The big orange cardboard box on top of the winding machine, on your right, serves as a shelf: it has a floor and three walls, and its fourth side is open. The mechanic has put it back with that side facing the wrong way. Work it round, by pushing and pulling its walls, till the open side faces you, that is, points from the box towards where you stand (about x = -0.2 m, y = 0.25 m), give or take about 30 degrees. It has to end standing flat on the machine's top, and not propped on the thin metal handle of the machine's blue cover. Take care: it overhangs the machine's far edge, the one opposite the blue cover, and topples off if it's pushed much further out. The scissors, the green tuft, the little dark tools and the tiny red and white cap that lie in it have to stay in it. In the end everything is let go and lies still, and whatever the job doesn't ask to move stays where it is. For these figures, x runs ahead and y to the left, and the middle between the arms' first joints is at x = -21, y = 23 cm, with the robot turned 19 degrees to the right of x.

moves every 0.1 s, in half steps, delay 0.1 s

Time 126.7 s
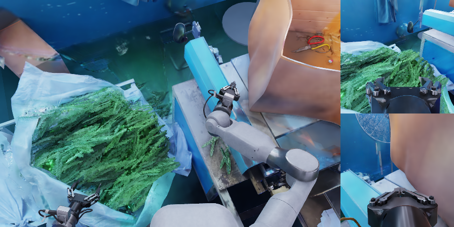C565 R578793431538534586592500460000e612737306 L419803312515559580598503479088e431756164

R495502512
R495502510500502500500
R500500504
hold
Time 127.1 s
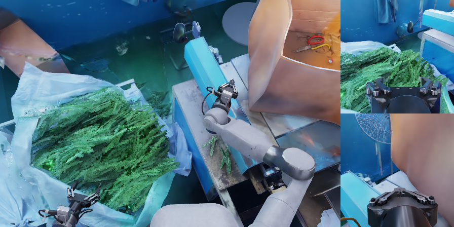C565 R577793433539534586591500459000e610738307 L419803312515559580598503479088e431756164

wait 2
R501498486
R504496472500496500500
R510492437500490500500
R515490407500488500500
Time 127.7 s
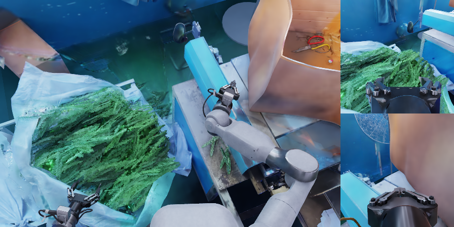C565 R580791427537534587592500461000e615737302 L419803312515559580598503479088e431756164

R512494391500488500500
R506494391500486500500e569494418
R510498391498486500500e565494412
R514500391498488502500
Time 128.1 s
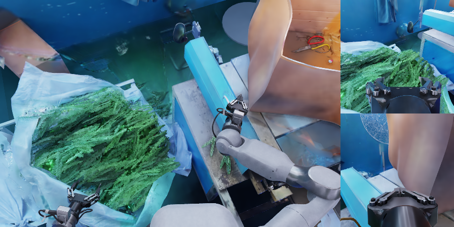C565 R584790408532533589594499467000e628734289 L419803312515559580598503479088e431756164

R522502399500488502500
R535508404498488500500
R564514430498488500500
R584512455500488500500
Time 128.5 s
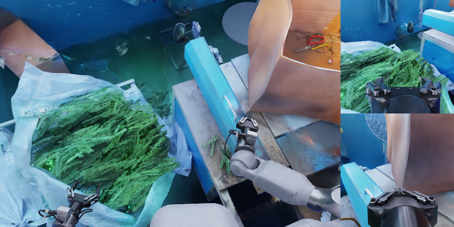C565 R591790390524534591597500475000e639728271 L419803312515559580598503479088e431756164

R577510478
R550510491
R516504499
R512504497
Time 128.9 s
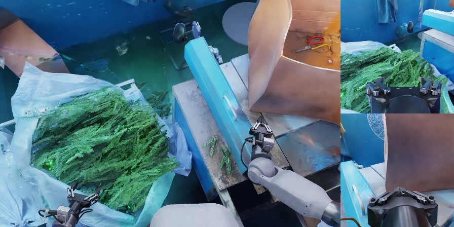C565 R603791386521533592598499478000e643722259 L419803312515559580598503479088e431756164

R502504498
hold
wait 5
R502500506
R503502514
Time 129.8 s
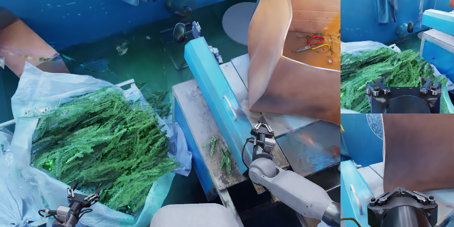C565 R604792385521533592598499478000e643722259 L419803312515559580598503479088e431756164

R508504530
R511504543
R505498558
R494494564500502500500
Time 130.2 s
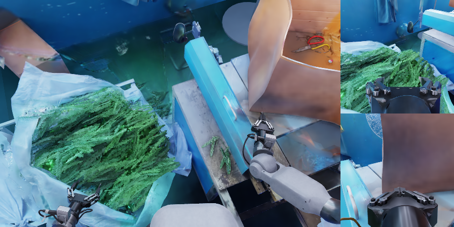C565 R606794391521534592598499478000e642724263 L419803312515559580598503479088e431756164

R480492567500504500500
R480490567502508500500
R480492565502508500500
R480492565502508500500
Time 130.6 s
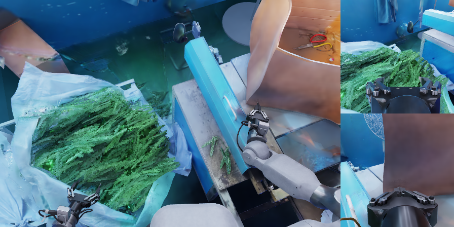C565 R602794403524535591597499475000e638729273 L419803312515559580598503479088e431756164

R482490567502508500500e467536550
R482490567502508500500e465538550
R485494559502508500500
R489496551502508500500
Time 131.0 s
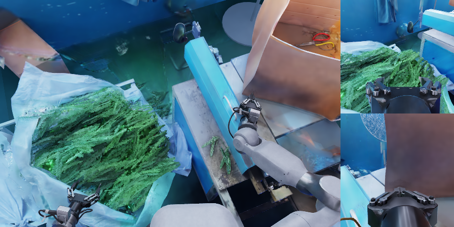C565 R596794417528534590595499470000e631735284 L419803312515559580598503479088e431756164

R492494541500506500500
R497492524
R499492522
R497492522502504500500
